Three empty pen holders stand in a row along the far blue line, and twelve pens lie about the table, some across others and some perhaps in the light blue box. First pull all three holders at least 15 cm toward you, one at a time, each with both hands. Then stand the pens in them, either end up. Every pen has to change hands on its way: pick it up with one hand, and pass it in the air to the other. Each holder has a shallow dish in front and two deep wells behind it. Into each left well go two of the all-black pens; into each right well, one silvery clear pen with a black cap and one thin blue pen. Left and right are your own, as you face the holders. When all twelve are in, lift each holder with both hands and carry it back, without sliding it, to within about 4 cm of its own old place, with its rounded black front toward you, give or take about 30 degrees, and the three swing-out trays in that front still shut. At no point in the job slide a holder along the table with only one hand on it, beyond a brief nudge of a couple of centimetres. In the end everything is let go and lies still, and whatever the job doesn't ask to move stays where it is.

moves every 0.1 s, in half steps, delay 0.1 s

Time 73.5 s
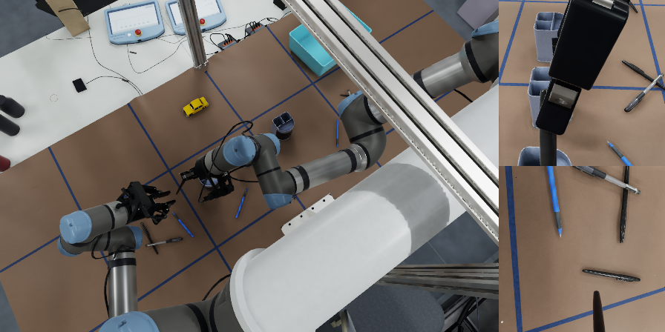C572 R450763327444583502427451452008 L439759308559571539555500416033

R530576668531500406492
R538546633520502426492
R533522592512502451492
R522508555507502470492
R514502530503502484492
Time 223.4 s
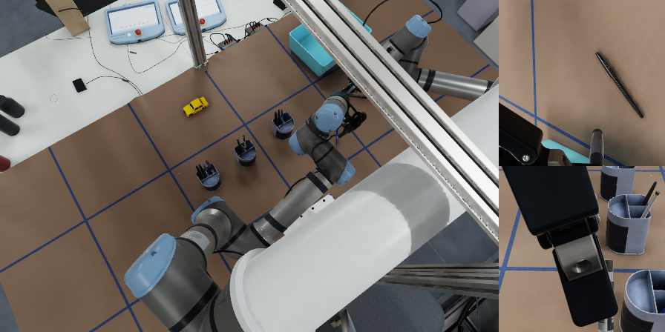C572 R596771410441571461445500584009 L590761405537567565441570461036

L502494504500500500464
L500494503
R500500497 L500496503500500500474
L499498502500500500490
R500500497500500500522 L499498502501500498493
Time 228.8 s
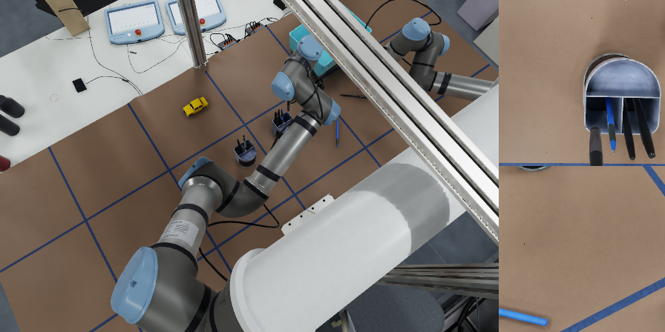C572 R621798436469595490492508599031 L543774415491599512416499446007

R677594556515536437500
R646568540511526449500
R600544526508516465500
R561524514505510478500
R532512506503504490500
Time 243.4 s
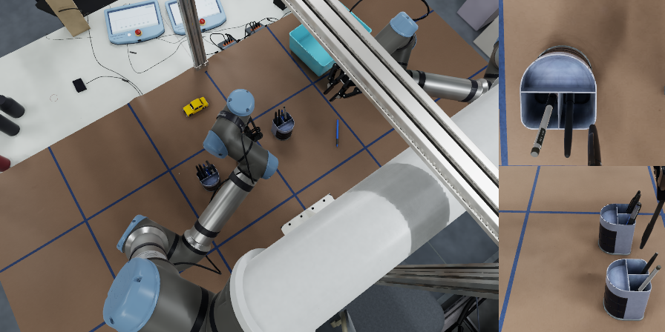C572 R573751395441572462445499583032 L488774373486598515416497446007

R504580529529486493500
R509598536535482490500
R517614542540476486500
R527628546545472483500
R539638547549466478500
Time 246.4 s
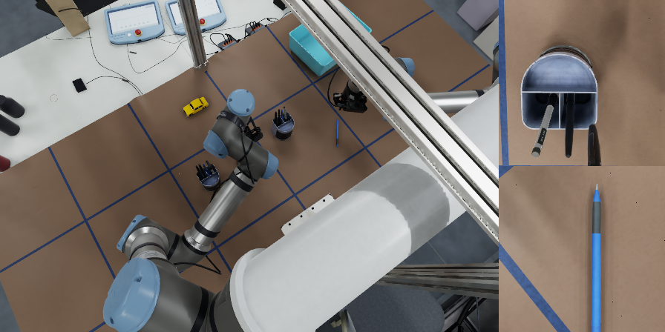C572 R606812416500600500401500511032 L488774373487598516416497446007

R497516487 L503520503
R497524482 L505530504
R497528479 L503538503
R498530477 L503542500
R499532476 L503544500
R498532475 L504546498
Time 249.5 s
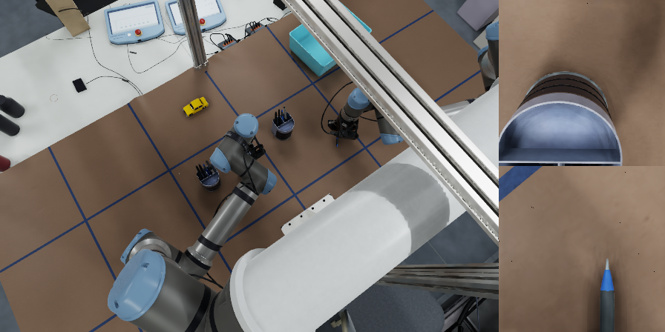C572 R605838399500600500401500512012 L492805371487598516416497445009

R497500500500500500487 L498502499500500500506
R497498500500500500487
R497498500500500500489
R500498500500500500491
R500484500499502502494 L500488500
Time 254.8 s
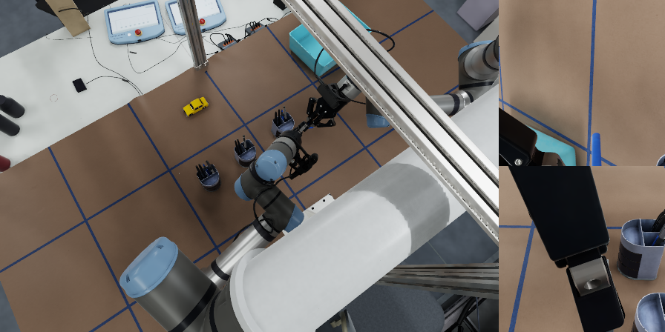C572 R554763371441571462446500584006 L548755368537567565441571461007

R501500498500500500526 L500498500500500500494
R501500498500500500526
R509490505500500500521 L492488494
R518480512500500500505 L483480489
R527470520 L473468480
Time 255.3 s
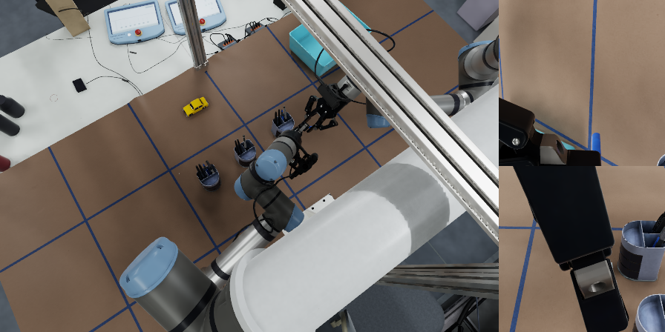C572 R554762370441571462445500584032 L547755368537567565441571461007

R535460526 L464460475
R529468521 L471466479
R523478516 L479476485
R515488510 L488486490
R508494506 L492494494
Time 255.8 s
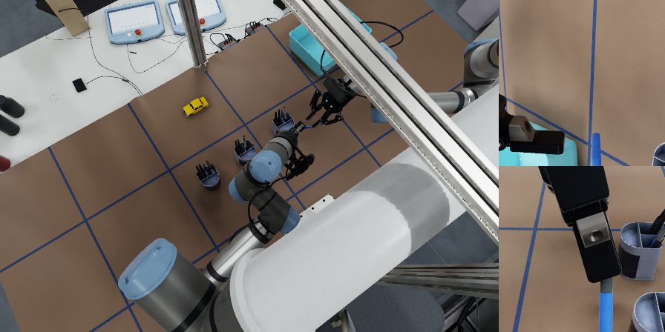C572 R558757373441571461445500584032 L544750365537567565441571461007

R505498504 L495496496
R503500503 L497498497
hold
hold
hold
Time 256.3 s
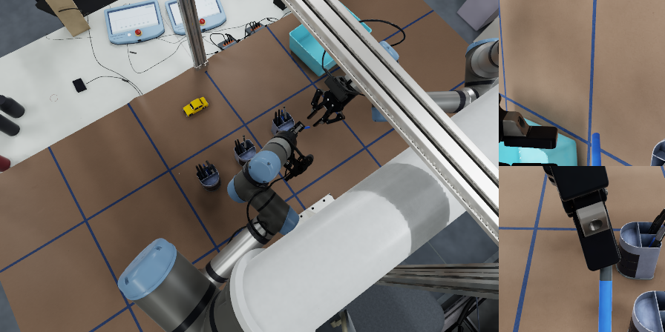C572 R558757374441571462445500584032 L543749365537567565441571461007

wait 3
L496510505499500504494
L485532518493500515494
L463564539484502528494
L435596560474504544494
L405620574463506558494
L373630582454506565494
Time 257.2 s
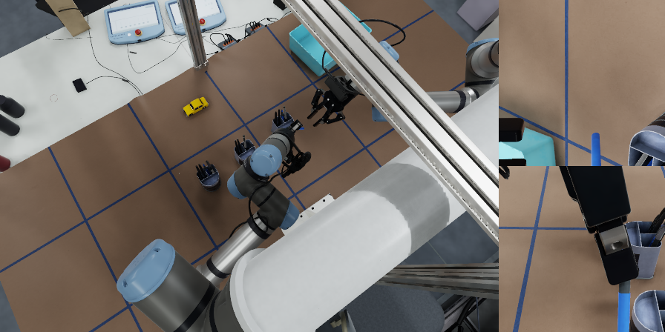C572 R559757374441571462445500584032 L539756368530574560434562458007

L348628580444506568494
L332612571438504566494
L329588556436502559494
L339562541438500550494
L361540527447498539494
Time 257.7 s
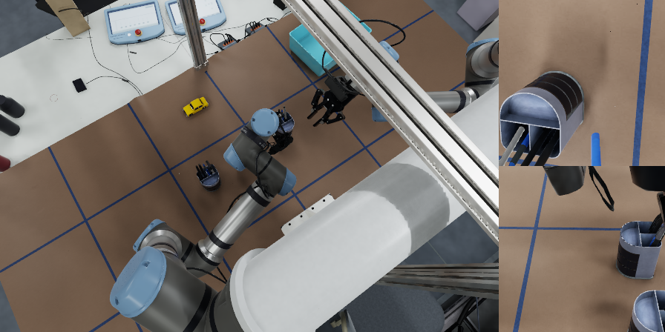C572 R559757374441571462445500584032 L520773379505592539418527449007

L394522516459498528494
L431510508473498517494
L461504504484498510494
L480500502492498504494
L490498502
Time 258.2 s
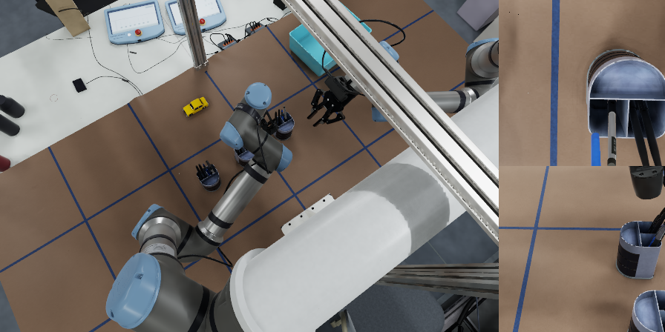C572 R558757374441571462445500584032 L502778382489598517417500445007

L496498502
hold
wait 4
L501512498
L503522497
L503534497
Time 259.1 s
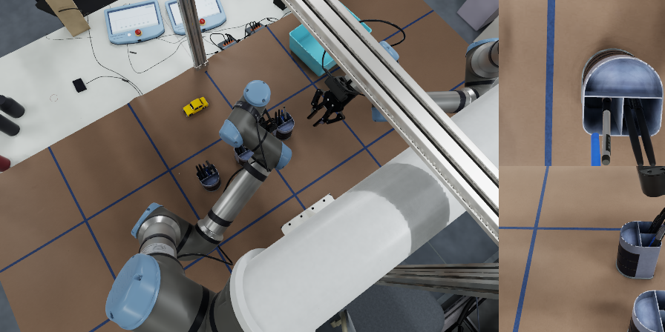C572 R558757374441571462445500584032 L501778382488598515417499444007

L504544493
L504548493
L505548491
L505550491
L505550491
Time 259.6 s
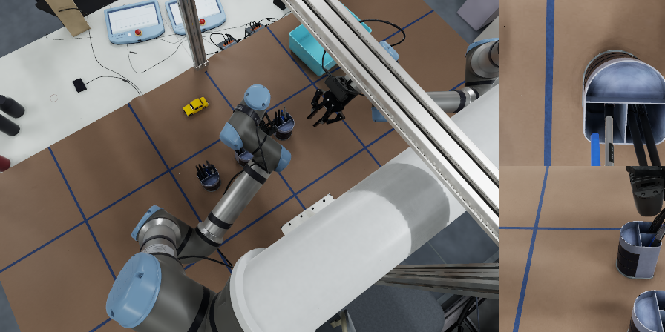C572 R558757374441571462445500584032 L501783382488598516417499444007

L505550491
L505550491
L505550491
L505550491
L505550491
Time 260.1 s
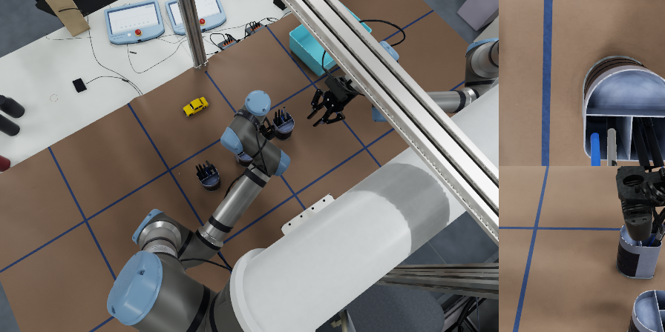C572 R558757374441571462445500584032 L502790381488598516417499444007

L505550491
L506550489
L506550489
L506550489
L506550489
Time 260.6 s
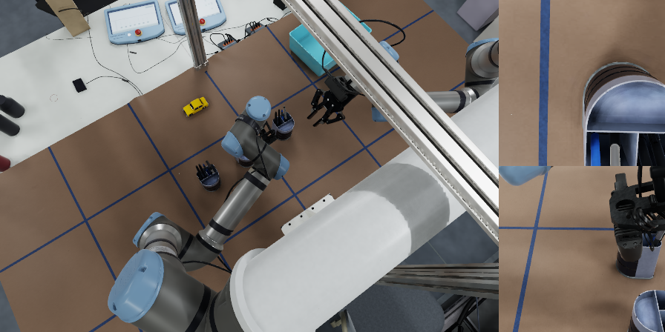C572 R558757374441571462445500584032 L503797380488598516417499444007

L505550491
L505550491
L505550491
L505550491
L505548491
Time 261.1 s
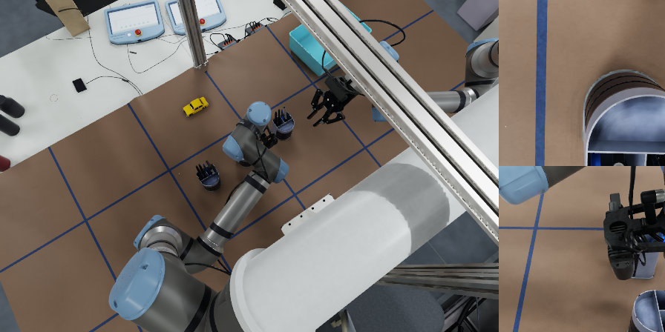C572 R558757374441571462445500584032 L503804379488598516417499444007

L505544491
L504534493
L504524493
L502516494499502502514
L502510494499502502510
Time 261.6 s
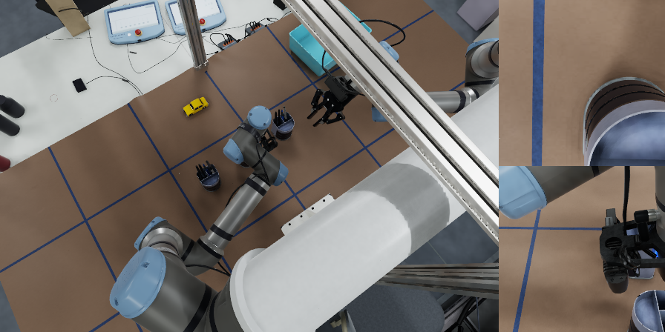C572 R558757374441571462445500584032 L504809379488598516417499444007

L501506496499502502510
L501506496500502500510
L501490496500500500507
L500474497
L513436497500500500512
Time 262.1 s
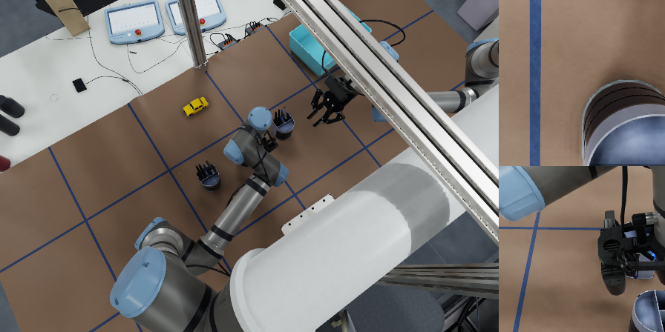C572 R558757374441571462445500584032 L504809378488598515416498445017

L524402499500500500512
L553390502500500500512
L576392503501500498512
L566418502506456492505
L551446501511410486500
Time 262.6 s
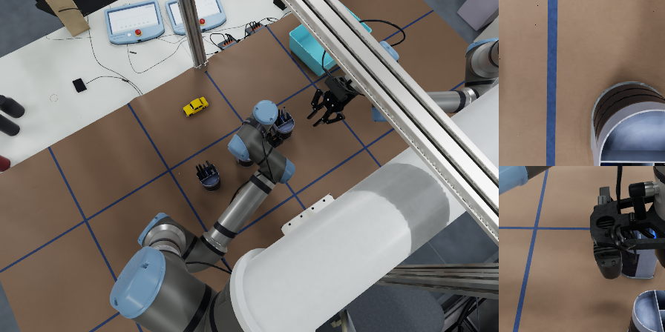C572 R558757374441571462445500584032 L509798378488598515417498445029

L533468501517370480500
L517482501520342475500
L510490500523328472500
L506492502524322471500
L504494501524316471500
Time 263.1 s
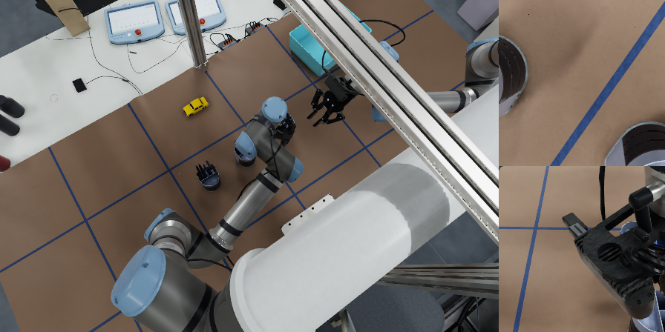C572 R558757374441571462445500584032 L514793378488598515465510407028

L503494503524310468500
L503496503524306468500
L503496503525302466500
L503496503525296466500
L502496501525292466500
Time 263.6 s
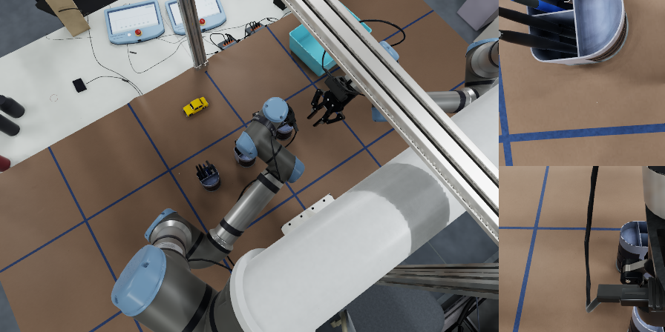C572 R558757374441571462445500584032 L514793378488598515549519415028

L502498501525288466500
L502496501526282465500
L502496501526278465500
L502496501528274466500
L502496501529270465500
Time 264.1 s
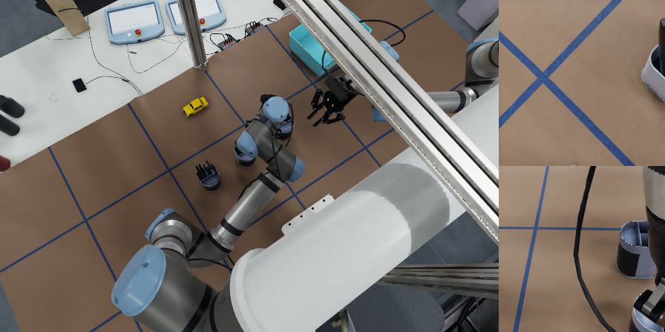C572 R558757374441571462445500584032 L514793378488598515598514486028

L502496501529264465500
L502498501524304471500
L502498501520344475500
L502498501515384482500
L503498503510424488500
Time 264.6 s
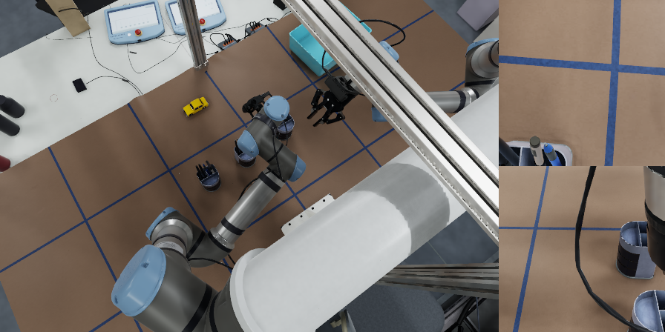C572 R558757374441571462445500584032 L514793378488598515576499565028

L502498501505458494500
L502498501503478497500
L502496501501490498500
L502496501
L502496501
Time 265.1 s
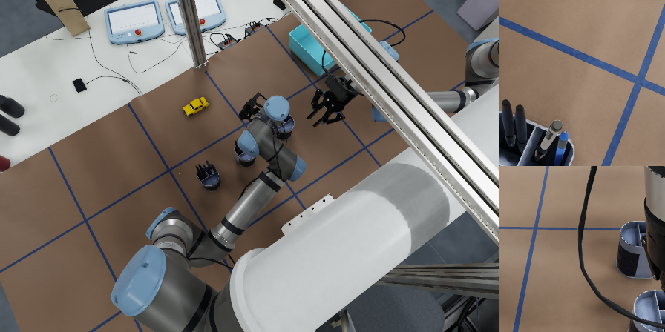C572 R558757374441571462445500584032 L514793378487598515557494582028

hold
hold
hold
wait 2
R499504502497504497500
R496510505494510495500
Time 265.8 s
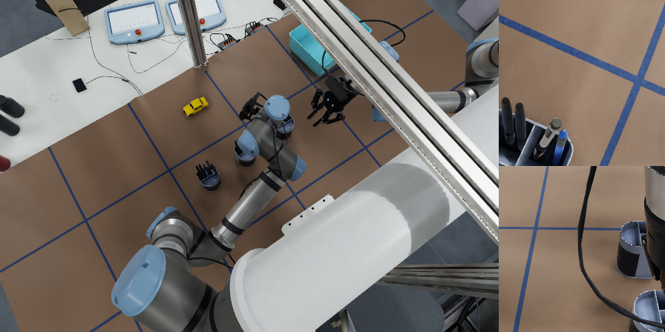C572 R558757374441571462445500584032 L514792378488598515556494583028

R495516506490518490500
R492524509487526487500
R491532511484536482500
R491540514481544479500
R492546516476550475500
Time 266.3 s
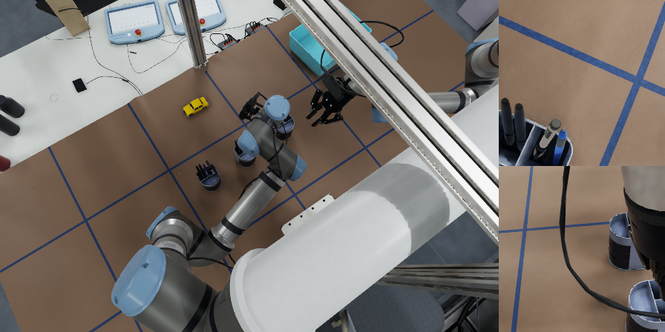C572 R558759374441572463452506588032 L514792378488598516556494582028

R490552518472558474500
R491558521470564473500
R492564522469568472500
R494568523467574470500
R495570525467578470500
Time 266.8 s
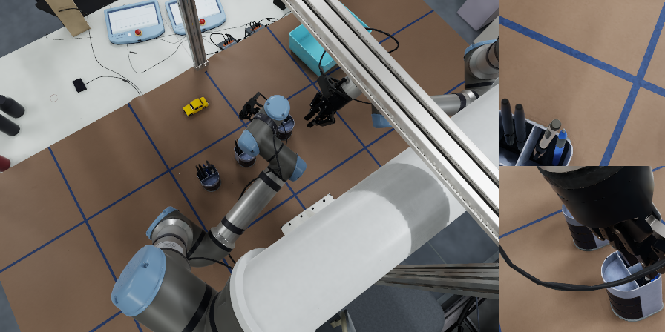C572 R556767378441575472485524596032 L514792378488598516556494582028

R498574524465582471500
R501576527465586474500
R504576527465588474500
R507576526465590476500
R508576528467590478500
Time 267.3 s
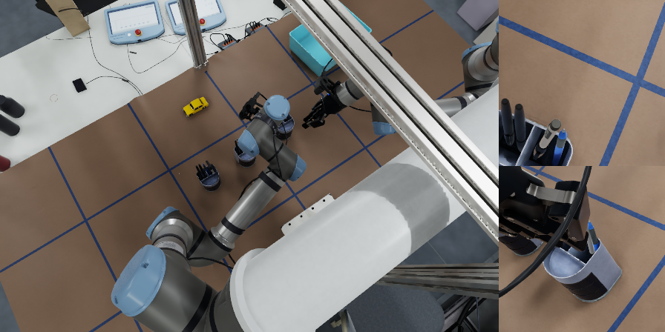C572 R556777381442580483529540587032 L514792378488598516556494582028

R510574526467592480500
R512574526468590482500
R515572526469590484500
R516568524472588487500
R518564522475584490500
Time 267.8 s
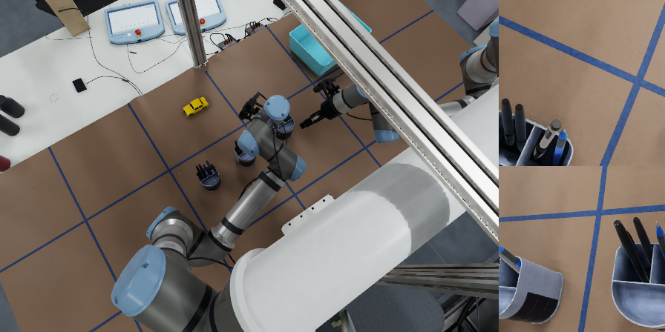C572 R557788385445584495568548555032 L514792378488598516556494582028

R519560521476582491500
R520556519478578495500
R519552518480574496500
R520548517483568499500
R518544515486562499500
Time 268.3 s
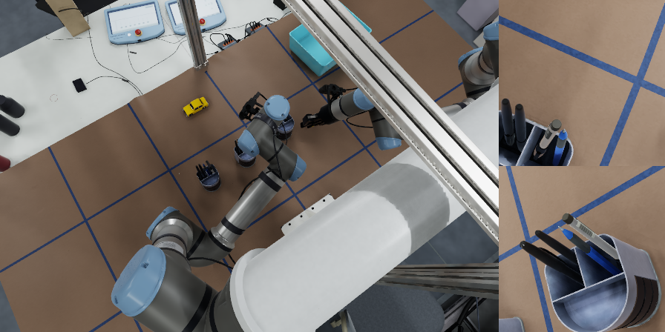C572 R559796388449586507585549516032 L514792378488598516556494582028

R517538514487554500500
R517534511489548501500
R514528509492540501500
R512522507493532502500
R509518505496522502500
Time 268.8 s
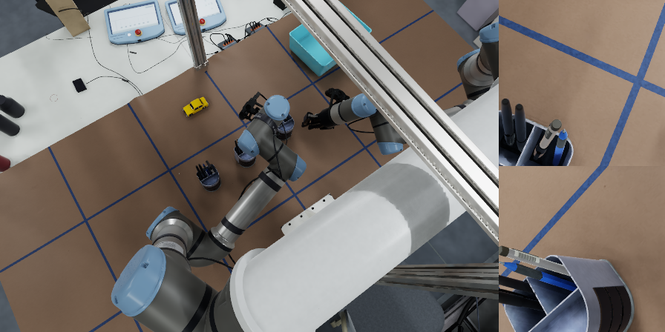C572 R562801390452586515586550488032 L514792378488598516556494582028

R506512502497514500500
R504508501500508500500
R502506501
R502504501
hold
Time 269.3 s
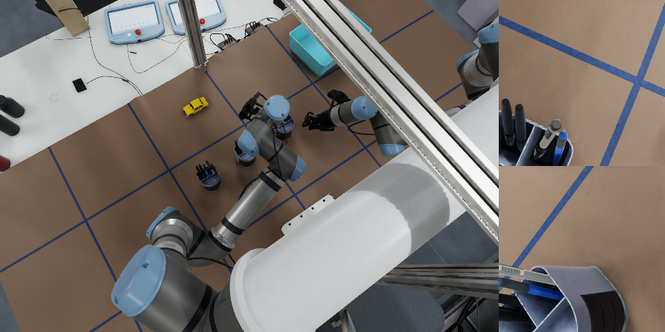C572 R562803391453586518584550481032 L514792378488598516556494582028

hold
L509506502504498498500
L528518507512492495500
L559534513525482489500
L594548512537472481500
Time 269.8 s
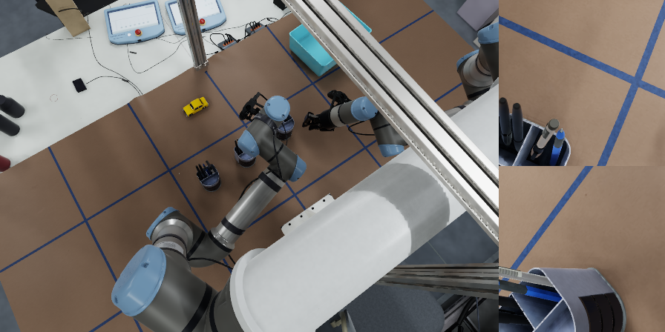C572 R563803391453586518584550481032 L514792378488598516556493583028

L623556511547462471500
L641554505552456462500
L646546496553454455500
L635536490547456456500
L607524487536464462500
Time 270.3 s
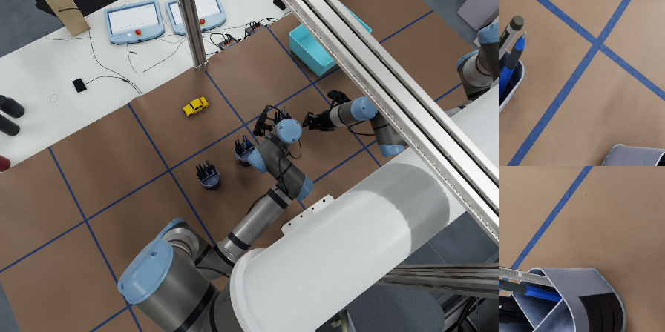C572 R563803391453586518585550481032 L532800380497592538536465587028

L571514489523476472500
L543508492514486483500
L522504495508492491500
L511502496504496495500
L507502498
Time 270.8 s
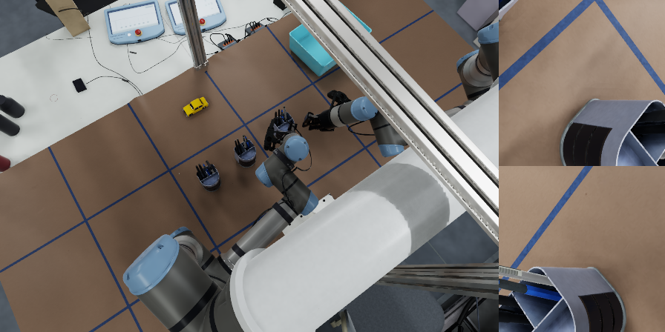C572 R563803391453586518585550481032 L543803379503587549520451585028

L504502498
hold
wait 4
R495506506 L494504508
R488512511 L490510515
R482518519 L487516523
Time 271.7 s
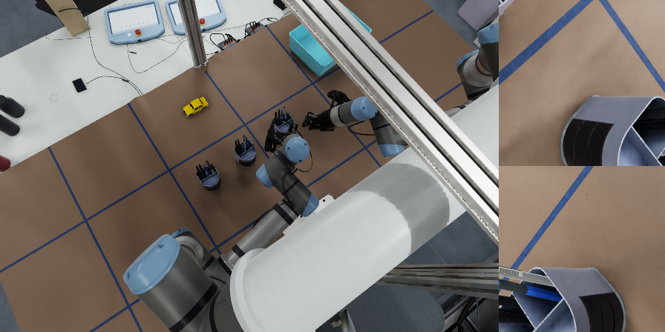C572 R562803391453586518584550481032 L544803378504586550519450585028

R479522522 L483518530
R477524525 L482518534
R476524526 L483518536
R476524526 L483518536500502500500
R477524525 L485518534
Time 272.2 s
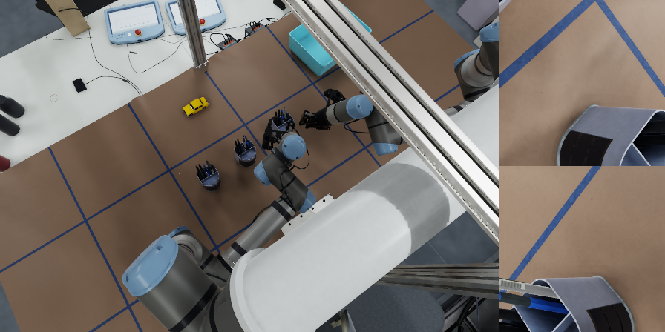C572 R559806394453586518584550481032 L541807382503587550519450585028

R482520519 L487514528
R483520517 L488514527
R483518514 L490512525
R483518514 L491512524
R484518513 L492512522
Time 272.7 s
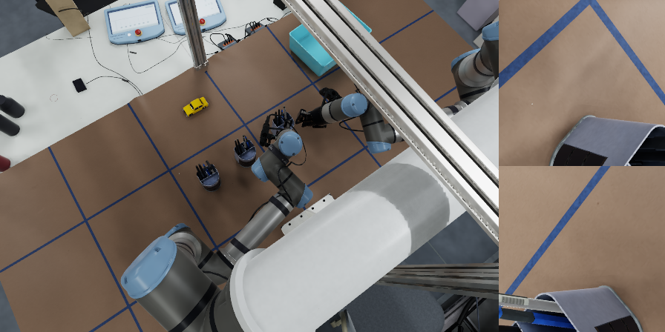C572 R556809397453586518584550481032 L539810386504587550520451585028

R485518511 L493512521
R487518510 L495512519
R490516510 L495510519
R492514506 L496506515
R492512506 L497506513
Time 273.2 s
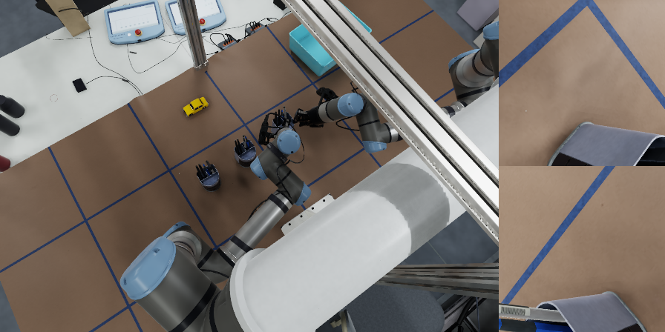C572 R554811399453586518584550481032 L539812388504587550520451585028

R493512505 L498506512
R493512505 L498506512
R493512502 L498506512
R493512502 L498506512
R494510501 L500504510
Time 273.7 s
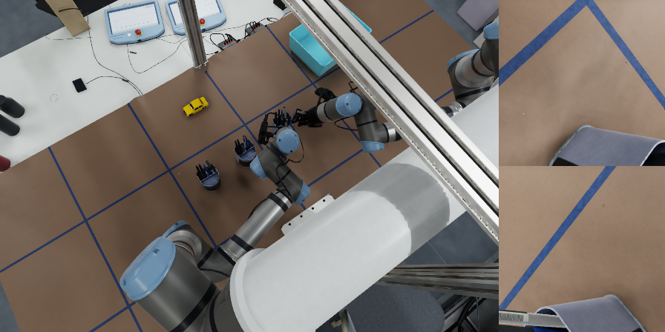C572 R553813400453586518584550481032 L538814389504587550520451585028

R496510502 L500504510
R496508502 L501502508
R496508502 L501502508
R496508502 L501502508
R496508502 L501502508
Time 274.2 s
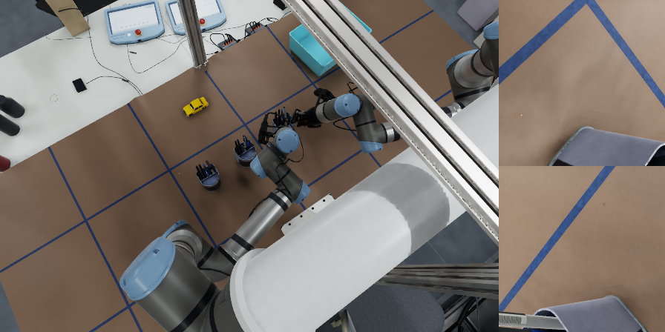C572 R553814400453586518584550481032 L538815390504587550520451585028

R496508502 L500502510
R496508502 L500502510
R496508502 L500502510
R496508502 L498502509
R496508502 L499500507
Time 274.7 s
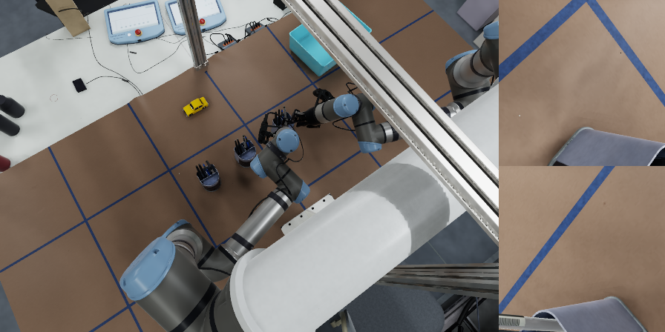C572 R552815400453586518584550481032 L538816391504587550520451585028

R497506500500502500468 L499500507501500498472
R499504502500502500468 L501498506501500498472
R500504500500502500468 L501496506501500498472
L499496504
R500504500498500499476 L499496504500500500481
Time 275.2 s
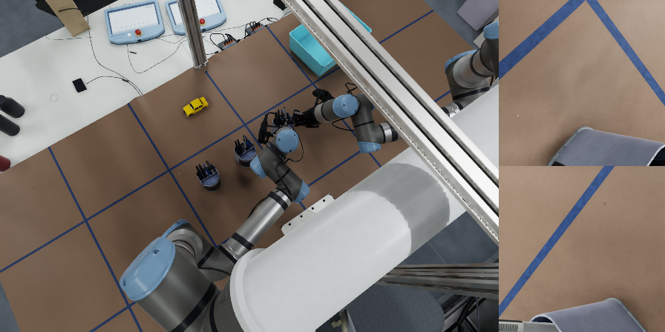C572 R551816400453586518584550481019 L539817391504587550519450585015

R503506500498500499486 L495500503500500500489
R503506500500500497486 L495500503500500500489
R503506500500500497486 L497500503500500500489
R504506501 L497500503
R504506501
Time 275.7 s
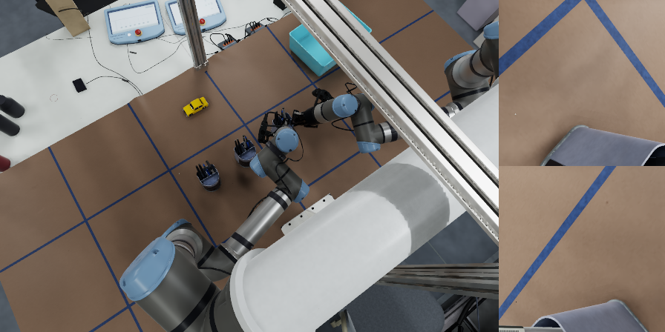C572 R551816401453586518584550480014 L539816392505587550519450585011

R504506501
R503506500
R504506498
R504506498
R503498500 L499494502
R500490500 L500490500
R500470503 L499470502
R499450504 L496448505
R493448515 L491446514
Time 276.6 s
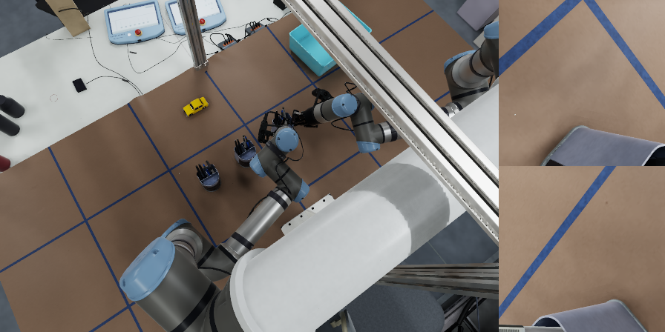C572 R551815400453587518585550480014 L539816392505587550519450585011

R487452523 L485452521
R488466521 L485466521
R484478526 L484476526
R481486529 L481484529
R480492533 L479490532
